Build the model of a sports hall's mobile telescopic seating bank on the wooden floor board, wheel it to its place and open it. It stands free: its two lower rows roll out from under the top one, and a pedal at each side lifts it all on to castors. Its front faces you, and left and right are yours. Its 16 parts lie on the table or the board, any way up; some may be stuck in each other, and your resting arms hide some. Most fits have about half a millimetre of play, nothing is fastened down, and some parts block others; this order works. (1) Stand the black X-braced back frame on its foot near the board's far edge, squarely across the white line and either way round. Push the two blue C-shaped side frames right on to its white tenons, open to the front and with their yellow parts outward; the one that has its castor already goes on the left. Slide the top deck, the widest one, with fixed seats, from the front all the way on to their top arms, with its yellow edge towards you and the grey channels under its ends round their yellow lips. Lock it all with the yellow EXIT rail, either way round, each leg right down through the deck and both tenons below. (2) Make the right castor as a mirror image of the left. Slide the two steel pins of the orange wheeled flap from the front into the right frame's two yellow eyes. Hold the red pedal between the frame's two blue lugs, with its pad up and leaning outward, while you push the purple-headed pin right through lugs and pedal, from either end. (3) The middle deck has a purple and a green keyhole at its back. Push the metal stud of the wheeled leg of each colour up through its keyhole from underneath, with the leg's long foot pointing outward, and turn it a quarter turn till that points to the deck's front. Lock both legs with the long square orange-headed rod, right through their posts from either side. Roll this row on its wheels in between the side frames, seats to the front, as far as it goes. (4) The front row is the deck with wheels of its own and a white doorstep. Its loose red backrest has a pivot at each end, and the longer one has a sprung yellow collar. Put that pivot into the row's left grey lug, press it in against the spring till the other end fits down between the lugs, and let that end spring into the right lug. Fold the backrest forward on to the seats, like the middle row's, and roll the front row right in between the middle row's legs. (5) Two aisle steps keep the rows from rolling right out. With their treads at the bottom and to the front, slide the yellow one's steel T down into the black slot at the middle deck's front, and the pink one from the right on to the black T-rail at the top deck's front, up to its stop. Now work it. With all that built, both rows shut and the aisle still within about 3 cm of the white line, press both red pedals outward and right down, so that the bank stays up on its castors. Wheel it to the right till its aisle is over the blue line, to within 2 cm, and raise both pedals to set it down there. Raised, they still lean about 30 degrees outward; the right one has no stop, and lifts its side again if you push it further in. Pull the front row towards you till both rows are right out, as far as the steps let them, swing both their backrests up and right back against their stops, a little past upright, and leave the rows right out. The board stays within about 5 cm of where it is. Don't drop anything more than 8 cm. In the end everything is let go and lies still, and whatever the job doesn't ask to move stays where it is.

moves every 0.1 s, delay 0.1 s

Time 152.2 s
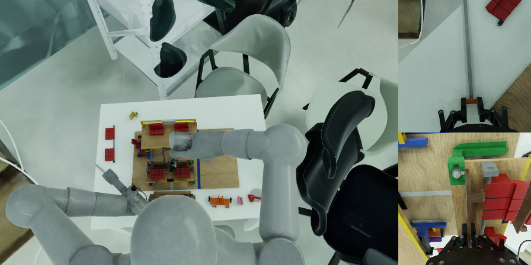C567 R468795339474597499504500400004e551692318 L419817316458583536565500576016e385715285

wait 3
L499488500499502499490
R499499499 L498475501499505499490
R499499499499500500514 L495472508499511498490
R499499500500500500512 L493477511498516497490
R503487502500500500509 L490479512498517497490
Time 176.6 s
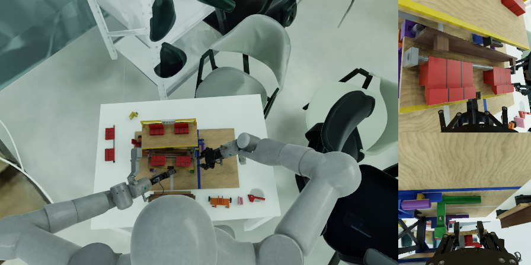C567 R499801343430571494508500400028e590703304 L471802335559561553573431498000e374719266

hold
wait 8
R500500511500500500472
R501500523500500500472
R499499529500499500483
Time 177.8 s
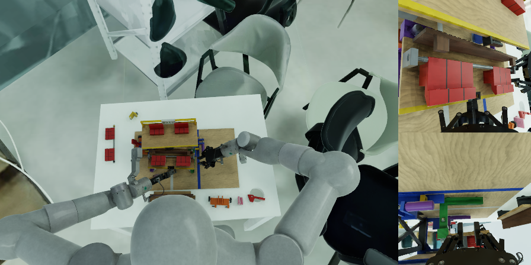C567 R499801348430572494508499400000e588704306 L471802335559561553573431498000e374719266

R499499529
R498499517
R498499505
R498499499
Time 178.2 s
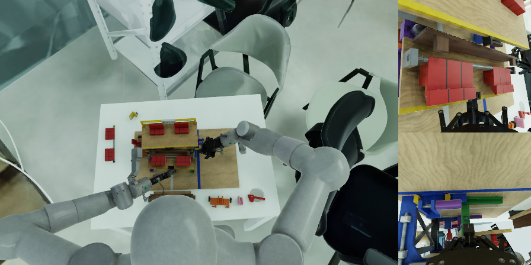C567 R499801355431572494509500400000e584705308 L471802335559561553573431498000e374719266

R498499500
R494500499
R490501499
R488501499
R489501500
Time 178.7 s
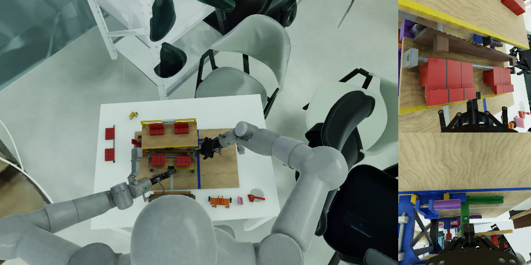C567 R497802355431572493509499400000e583705309 L471802335559561553573431498000e374719266

R492500500
R494500500
R494499500
R494499500
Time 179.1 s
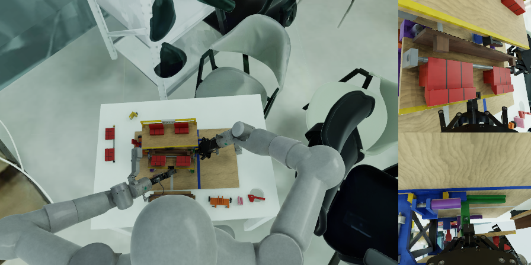C567 R495803355431572493509499400000e581706310 L471802335559561553573431498000e374719266

R494499499
R496499499
R503497499
R508496500
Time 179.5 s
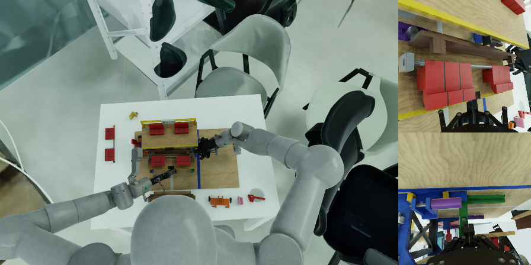C567 R494803355431572493509499400000e581706310 L471802334559561553572431498000e374720266

R510496501
R506497501
R505498500
R506497500
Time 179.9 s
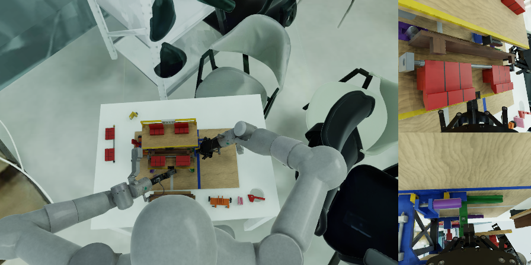C567 R497802355431572493509499400000e582706309 L471802334559561553572431498000e374720266

R508497500
R508497500
R507497500
R504498500
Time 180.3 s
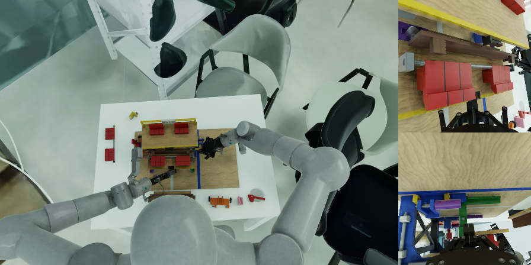C567 R500801355431572493509499400000e584705308 L471802334559561553572431498000e374720266

hold
hold
hold
L499500507
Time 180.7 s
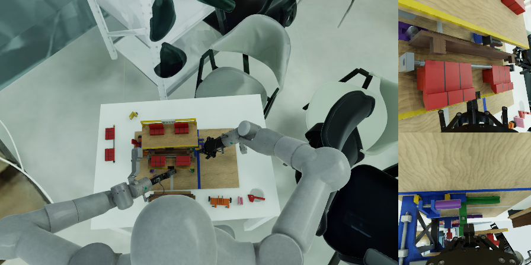C567 R500801355431572493509499400000e584705308 L471802334559561553572431498000e374720267

L499500513
L501498516
L502498513
L501498510
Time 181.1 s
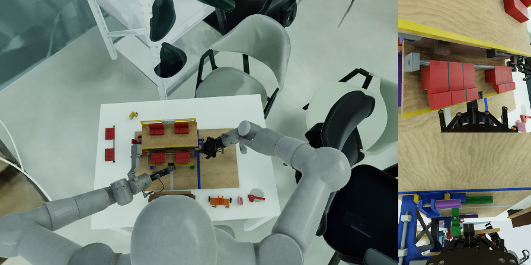C567 R500801355430572493509499400000e584705308 L470802339559561553573432499000e375720268

L501498506
L502498506
L503499507
L502498508
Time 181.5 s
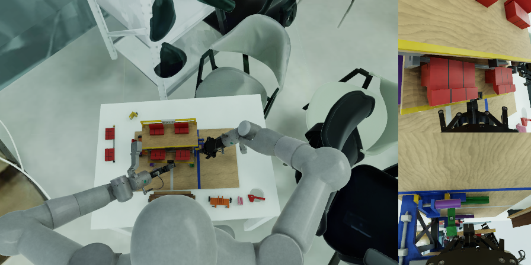C567 R500801355430572493509499400000e584705308 L470802342559561553573432499000e375720269

L502498508
L502498506
L502499503
L503499501
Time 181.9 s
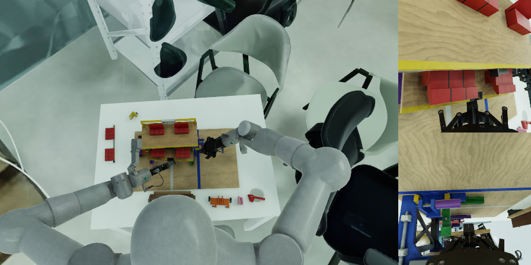C567 R500801355430572493509499400000e584705308 L470802344559561553573432498000e376720270

L503499500
L502499500
L502499500
L502499500
L502499500
L502499500
L502499500
L502499500
hold
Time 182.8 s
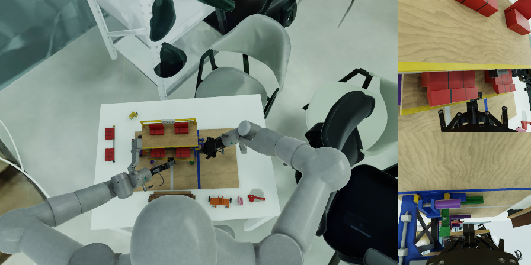C567 R500801355430572493509499400000e584705308 L470802344559561553573431498000e376720270

hold
hold
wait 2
L504500502
L508500505
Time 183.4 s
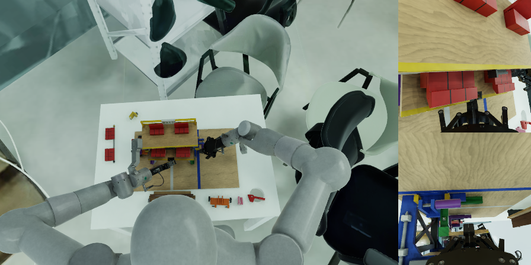C567 R500801355430572493509499400000e584705308 L471802344560561553572431498000e377720271

L509501506
L508501507
L507501508
L505501510
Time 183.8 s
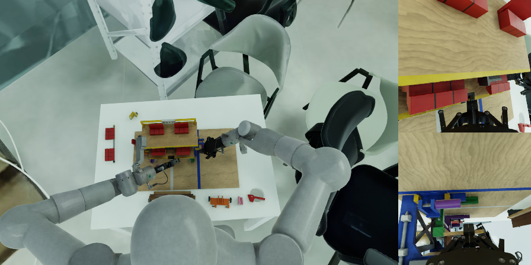C567 R500801355430572493509499400000e584705308 L475802347560561552572431498000e379721274

L501501510
L499501509
L498501508
L499501508
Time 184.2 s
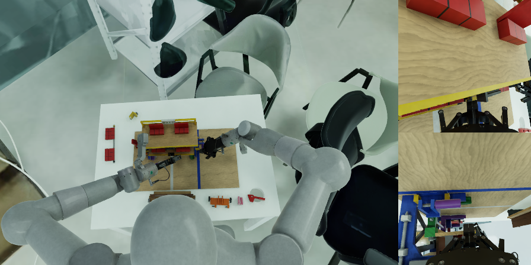C567 R500801355430572493509499400000e584705308 L476802350559561553572431498000e380722276

L498501508
L498500508
L498500506e501505498
L499501503e500505497
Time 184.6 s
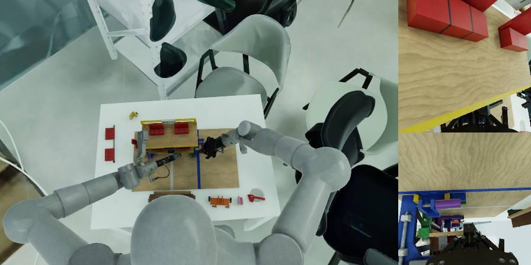C567 R500801355430572493509499400000e584705308 L476801353560561553572431498000e381722277

L498503500
L497502500
L497502500
L497502500
L498502500
L498502500
L497502500
L497502500
L498502500
L498502500
L497502500
L497502500
L498502500
L498502500
L497502500
L497502500
L498502500
L498502500
L497502500
L497502500
L498502500
L498502500
L497502500
L497502500
R514495501498508501540 L495499490
R528489502496516501540 L493497480
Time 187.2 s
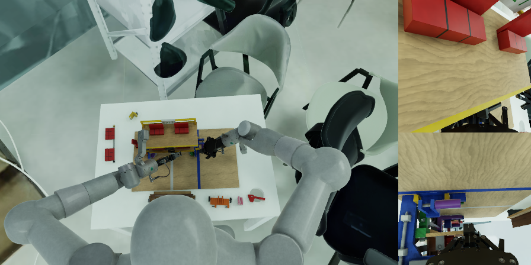C567 R501800355430571495505498400008e587704306 L476801352560560553572431498000e380723276

R523492503497512500536 L494499485
R522491502497512501516 L505498489502496503520
R528489502495516501505 L514495488505493506520
R533489502495518500500 L530497486505493506516
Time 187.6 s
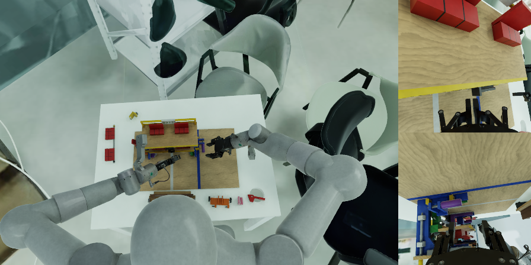C567 R510797356429571504488493401043e594702301 L476799348555561557575433499010e380723275

R527490501495516499500 L536500494505492506500
R519492499496512499500 L533501496504494504500e528524517
R516493498495511498500 L532502497505494505500e532526516
R515495495493512497500 L533503499506491506500
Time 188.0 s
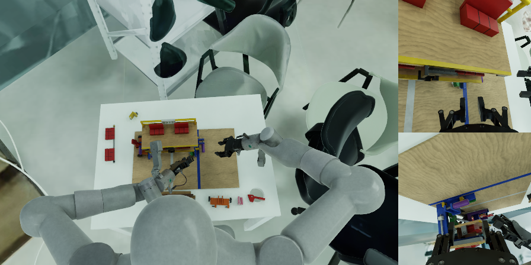C567 R521793356433573513466486407044e603699293 L489799347540560569581441504019e391732282

R512495496494510497500 L533501497504494504500
R509496493493511496500 L517503496501498502500
R508498490490513494500 L502503500
R504498486488512492500 L497503500
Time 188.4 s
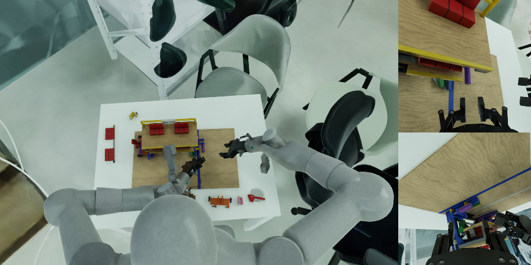C567 R526793352441580515449478417044e605697289 L498798347535558573582444506019e400737287

R501498486488511491500 L498502500
R496499485488510491500 L498502499
R494501483488509491500 L498502499
R493502483487509491500 L498502500
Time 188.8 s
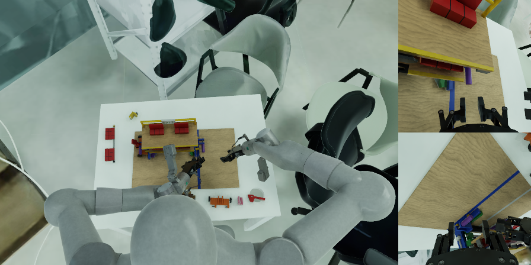C567 R526793346455589509432472432044e604695291 L498798347535558573582444506019e400737287

R493502483487509490500 L499502500
R493502483487508490500 L499502499
R493502483487508491500 L498502499
R494502484487509490500 L498502500
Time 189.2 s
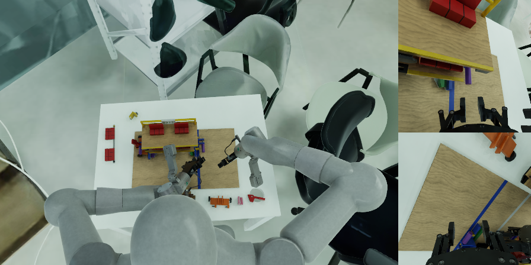C567 R525794339467594497421471446044e599693296 L498798347535558573582444506019e400737287

R495503484487509490500 L498502500
R495503484487508490500 L498502500
R496503484487508490500 L498502500
R496503484487508490500 L498502500
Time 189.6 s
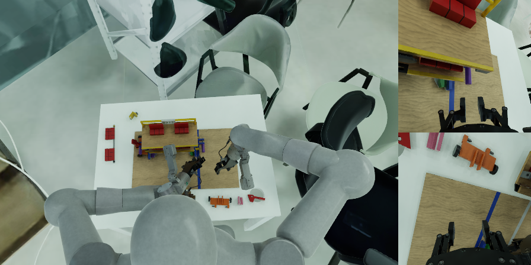C567 R523795331479596482410473465044e591690303 L498798347535558573582444506019e400737287

R497503485487509489500 L498502499
R497504485488509489500 L498502499
R497505484488509490500e480507513 L499501500
R498511482489510490500e488516509
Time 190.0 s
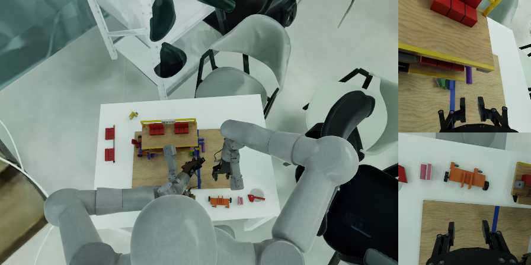C567 R522796324491593465403484484044e580688309 L497799347535559573583444506019e400737287

R497516480490510492500
R498513484492506494500
R501510488495505495500
R501510490496505496500e503516500
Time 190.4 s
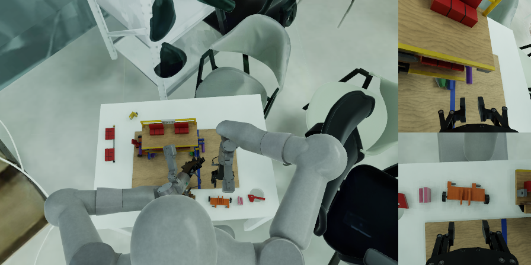C567 R522801318494590456400493497044e577692312 L497799347535559573583444506019e400737287

R501509490496504497500e505518499
R499509491497504499500
R500507493498503498500
R500505494497502498500
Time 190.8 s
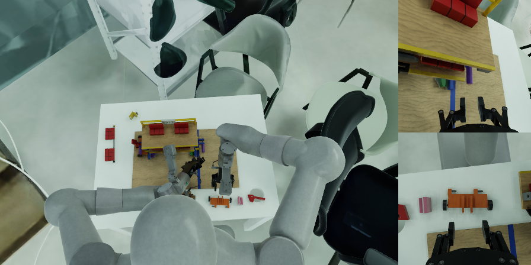C567 R522804315495588453400496502044e577696312 L497799347535559573583444506019e400737287

R500506493497502498500
R500506494498502498500
R500504495
R499502497
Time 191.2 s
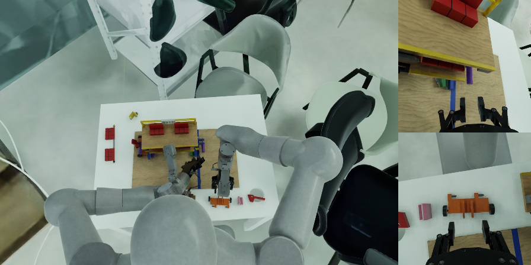C567 R522806313496587451400498505044e576697312 L497799347534559573583444506019e400737287

R499501498e502505499
R499501498e502505499
hold
hold
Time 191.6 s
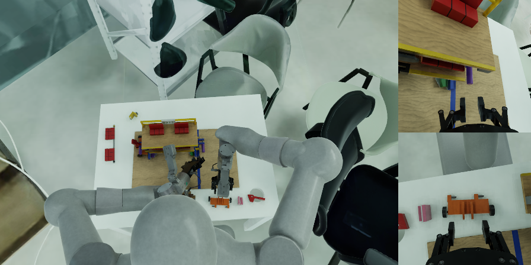C567 R522806312496587450400499505044e577699312 L497799347534559573583444506019e400737287

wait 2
R500506497499501500500
R499510495
R499511494
R499508496
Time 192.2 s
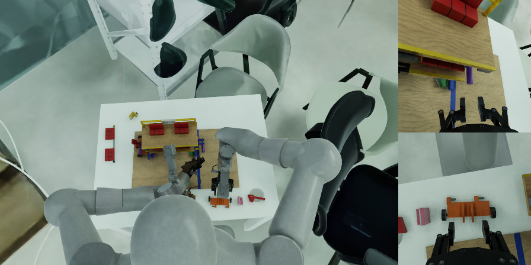C567 R522809311496586450400499506044e577700312 L497799347534559573583444506019e400737287

R499507496
R499507496
R499505496
R499505496
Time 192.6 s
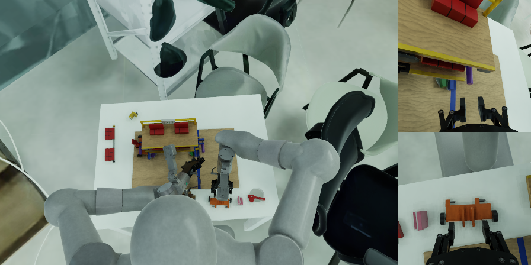C567 R522811309496586450400499506044e576702312 L497799347534559573583444506019e400737287

R499506496
R499506496
R499503497499500500460
R500501499499500500460e501505499
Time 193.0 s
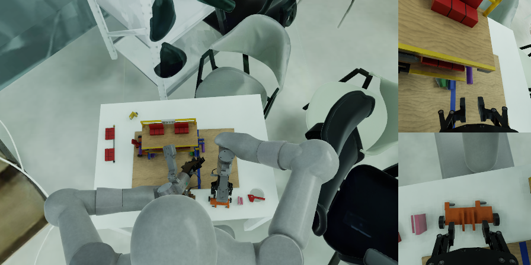C567 R521813308496586450400499506038e576703312 L497799347534559573583444506019e400737287

R500500500499500500468e501504499
R499500500500500500481
R499500500500500500481
R499500500500500500481
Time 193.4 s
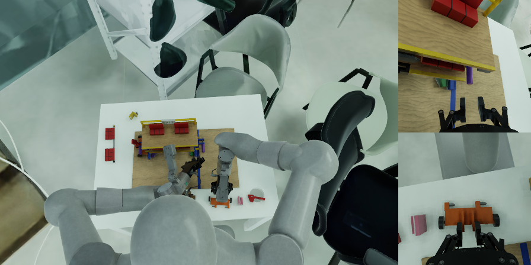C567 R521813308496586449400499506019e577704312 L497799347534559573583444506019e401737287

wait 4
R500489503500502500490 L503505507
R500478507499504501490 L507510513
R502481518499511502490 L511511516
R503491526499516502490 L512511516
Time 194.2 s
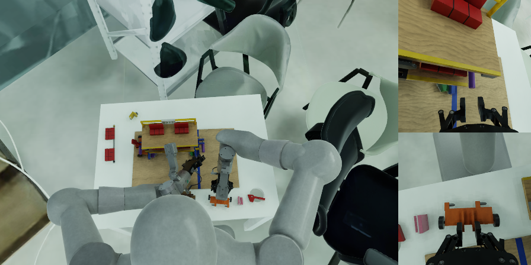C567 R521808311491585448401498514019e578702311 L499803351534559573583444506019e403738288

R505497529499518502490 L508506509
R504497528498518502490 L504501502
R504497527498519502490 L503499500
R504498528498519502490 L503499500
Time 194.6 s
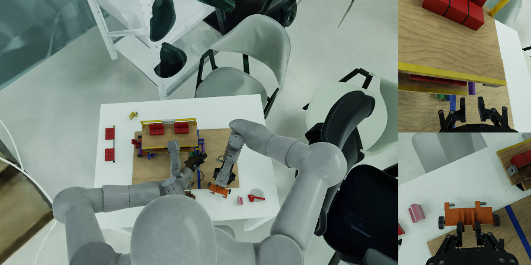C567 R522806322476583450408496539019e581702310 L500804354534559573583445506019e405739289

R505498528498518503490 L503499500
R505498527498518502490 L503499499
R504498527498519502490 L503499499
R504498527498518502490
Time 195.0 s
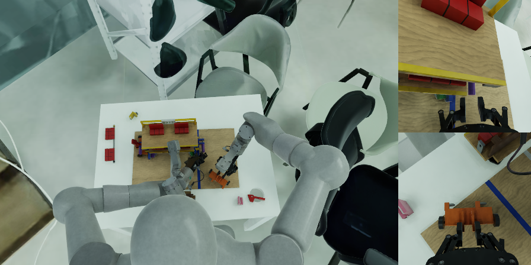C567 R522805332462581455419495559019e583704309 L500804354534559573583444506019e405739289

R505498527498518502490
R505498527498518502490
R504499527498519502490
R504499527497519502490
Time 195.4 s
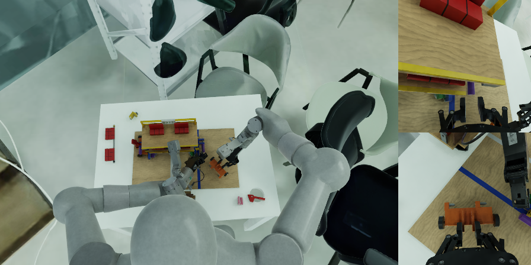C567 R523804343449578464437495578019e584706308 L500804354534559573583444506019e405739289

R502500527497518503490
R501502527498518503490
R498505527498518502490
R496506526498518502490
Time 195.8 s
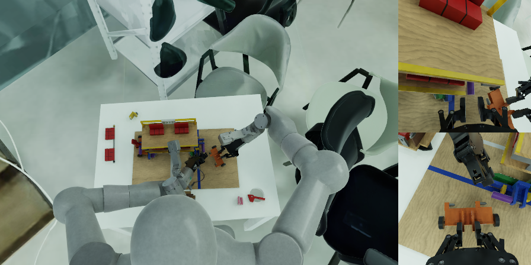C567 R523804354438575476461496592019e585709307 L501804354534559573583444506019e405739289

R493508524498516502490
R493508519498513502490
R494507515499511502490
R497504508499506501490
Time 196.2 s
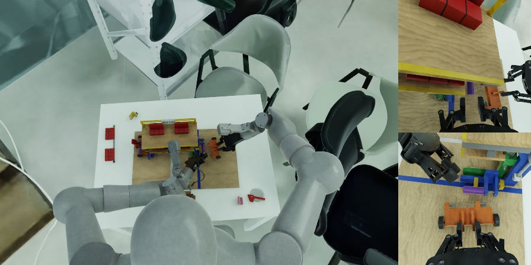C567 R520807364432572490483498599019e583713307 L501804354534559573583444506019e405739289

R496504505499504500490
R495505506500504501490
R495505505500503501490
R496505505499503500490
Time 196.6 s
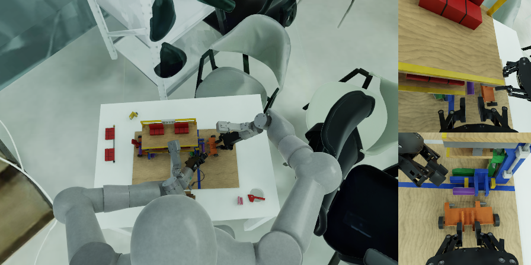C567 R519808366431572493488499599019e582714307 L501804354534559573583444506019e405739289

R495504505500503501490
R495505505500503501490
R496505504499503501490
R497503503
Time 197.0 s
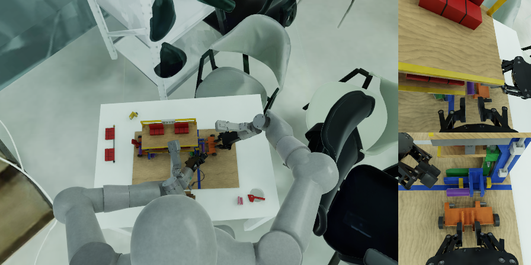C567 R517810368430572495492500600019e581716308 L501804354534559573583444506019e405739289

R498501501
hold
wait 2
R494501501501500499490
R490502501
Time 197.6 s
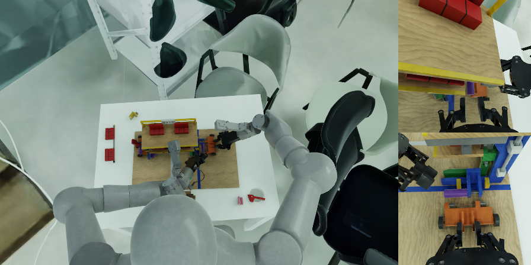C567 R517811368430572496494500600019e580717308 L501804354534559573583444506019e405739289

R487501499
R487501499
R491500499
R493500499
